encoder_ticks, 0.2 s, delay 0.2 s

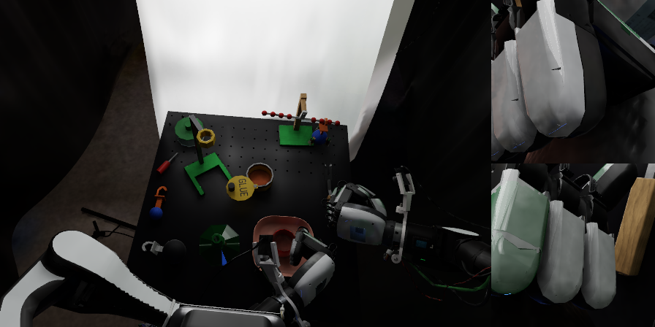R joints -61 -60 83 -49 67 -108, 482 -228 57, 65 8 -76, 12 -99 -1, 25, tips 39 97 69, 40 47 74, 24 75 5, 40 72 -8, 55 71 -20. L joints 43 -105 52 132 59 25, 362 -92 55, 71 24 -66, 36 -93 5, 63, tips 15 -116 83, 16 -28 86, 14 -73 18, 31 -74 7, 48 -74 -3. Camera 138 -16 740, 51 3 -86, 7 -100 1
1357,1370,2996,1496,2813,814,25,39,97,69,40,47,74,24,75,5,40,72,-8,55,71,-20,2541,851,2636,3552,2724,2328,63,15,-116,83,16,-28,86,14,-73,18,31,-74,7,48,-74,-3

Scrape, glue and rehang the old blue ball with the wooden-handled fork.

1382,1381,2958,1476,2776,820,40,39,99,70,40,45,75,24,75,5,40,72,-8,55,71,-20,2500,948,2564,3573,2715,2300,70,15,-116,83,16,-28,86,14,-73,18,31,-74,7,48,-74,-3
